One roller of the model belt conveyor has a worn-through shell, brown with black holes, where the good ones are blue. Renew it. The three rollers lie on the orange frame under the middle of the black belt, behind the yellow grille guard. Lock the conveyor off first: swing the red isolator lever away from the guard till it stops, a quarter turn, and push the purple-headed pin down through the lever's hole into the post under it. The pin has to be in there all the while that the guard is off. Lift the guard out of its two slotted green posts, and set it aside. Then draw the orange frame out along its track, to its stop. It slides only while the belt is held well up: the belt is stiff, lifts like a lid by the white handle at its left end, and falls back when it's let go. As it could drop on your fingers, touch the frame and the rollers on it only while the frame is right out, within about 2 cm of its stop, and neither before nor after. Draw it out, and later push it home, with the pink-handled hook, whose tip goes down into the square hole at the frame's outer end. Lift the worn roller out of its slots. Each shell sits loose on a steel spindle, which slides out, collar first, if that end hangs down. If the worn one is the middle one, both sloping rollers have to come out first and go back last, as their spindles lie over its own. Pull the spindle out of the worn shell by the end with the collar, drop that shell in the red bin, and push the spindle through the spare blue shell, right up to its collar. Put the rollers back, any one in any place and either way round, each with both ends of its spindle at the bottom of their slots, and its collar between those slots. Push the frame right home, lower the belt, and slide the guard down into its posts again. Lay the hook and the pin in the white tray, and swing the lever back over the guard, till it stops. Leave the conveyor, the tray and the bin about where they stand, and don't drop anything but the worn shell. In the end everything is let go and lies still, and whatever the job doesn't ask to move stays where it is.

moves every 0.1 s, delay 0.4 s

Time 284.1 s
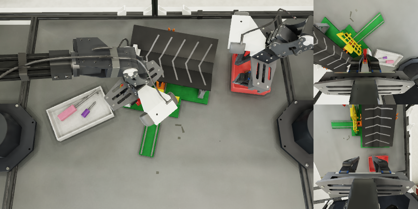C572 R549652319466594503518503598049 L487666308497600501426499433010

L506504507499480501500
L504504504500487501500
L503504504500489500500
L504504505500487500500
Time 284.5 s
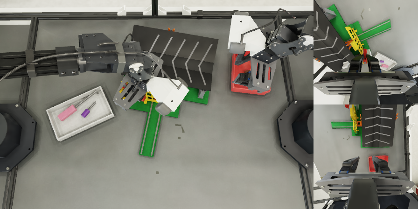C572 R549652319466594503518503598049 L490666311497600501446499416010

L503503505500487500500
L503504505500486500500
L503503506500485500500
L502504505500487501500
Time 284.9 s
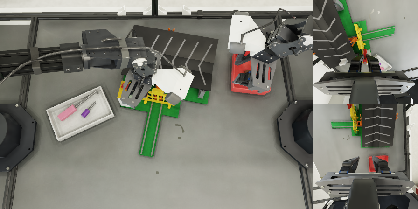C572 R549652319466594503518503598049 L491666313497600500463499407010

L502504502500493501500
L502504501500497500500
L502503500
L501503500
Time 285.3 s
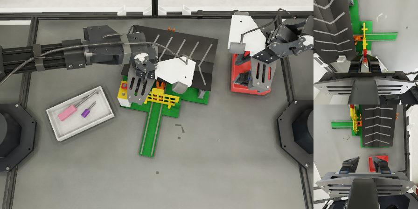C572 R549652319466594503518503598049 L492666315497600499480499402010

L501503500
L501503500
L501503500
L501503500
L502503500
L501503500
L501503500
L502503500
L502503500
L501503500
L501503500500499500520
L501503500500499500520
L501501500500500500512
hold
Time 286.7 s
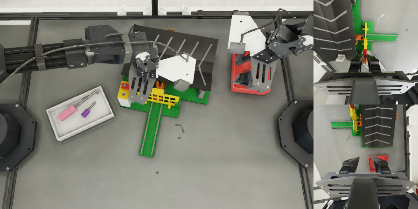C572 R549652319466594503518503598049 L492667316496600499483498401010

hold
L500498500
L500497501
L500497500501502499500
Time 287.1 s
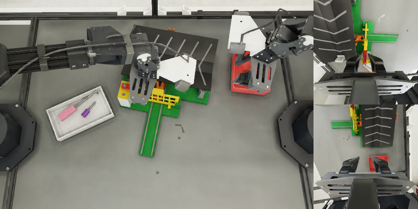C572 R549652319466594503518503598049 L492668315496600498484498401029

L500495499500503499500
L499480498500504500500
L497465498501503500500
L484454494501502499520
L470449490501501498520
L457450487501501498512
L449456485
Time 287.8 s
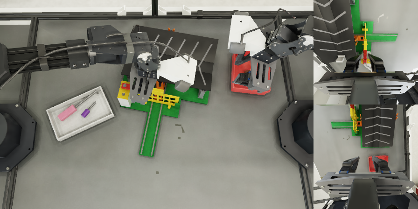C572 R549652319466594503518503598049 L492666315495600498482497402029

L465472489
L482487494
L493498497
L496500497
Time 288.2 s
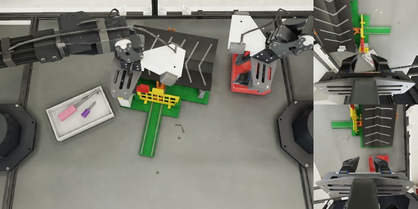C572 R549652319466594503518503598049 L482650313497600499482498402049

L496500497
L496500497
L497499498
L497498498
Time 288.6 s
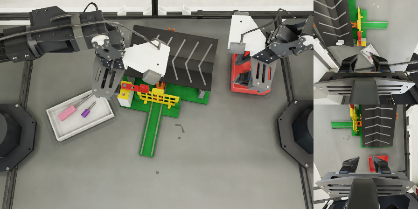C572 R549652319466594503518503598049 L476645311497600499482498402049

L497498498
L497498498
L497498498
L497498498
L498499498
L499500498
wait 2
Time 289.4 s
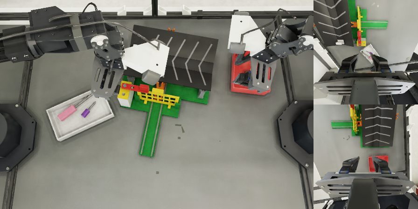C572 R549652319466594503518503598049 L476645311497600499481498402049

hold
hold
hold
hold
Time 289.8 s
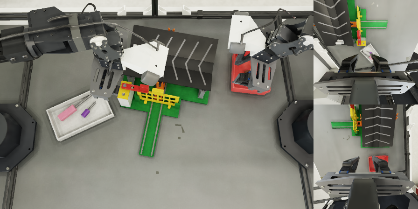C572 R549652319466594503518503598049 L476645311497600499481498402049

hold
hold
hold
hold
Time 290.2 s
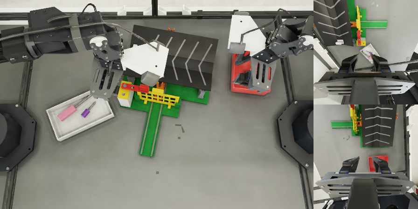C572 R549652319466594503518503598049 L476645311497600499481498402049

hold
hold
hold
hold
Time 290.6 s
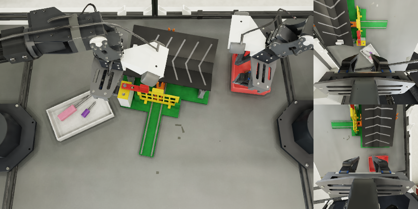C572 R549652319466594503518503598049 L476645311497600499481498402049

done
